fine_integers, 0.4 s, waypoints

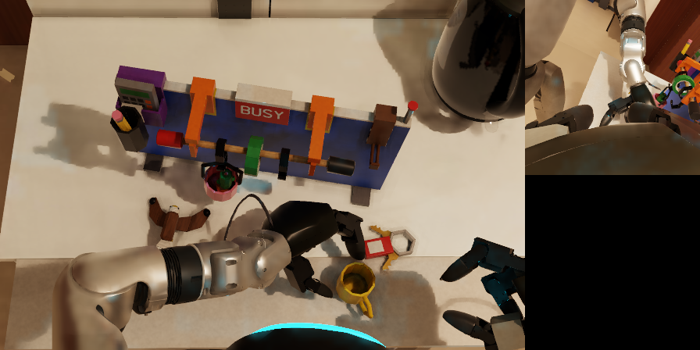R 198 -165 191, -7 95 -29, 87 20 44, 32, tips -30 63 127, -28 102 123, -56 44 54. L 254 -70 43, -38 -59 -72, 85 -53 -1, 53, tips 9 54 133, 6 115 136, 43 41 59. Camera 16 30 871, 40 2 -92, 10 -100 2
19768,-16475,19110,-10296,-18411,-13028,3164,-3029,6321,12690,-2757,10246,12253,-5606,4433,5386,25413,-7023,4264,22937,12705,-9401,5262,867,5364,13260,631,11457,13633,4301,4094,5878

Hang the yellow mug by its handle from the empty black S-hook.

19956,-17021,18898,-10552,-18616,-12879,2986,-3028,6330,12689,-2738,10185,12240,-5605,4433,5384,25300,-7743,4834,22991,12335,-9316,6019,863,5395,13258,614,11379,13624,4300,4095,5865
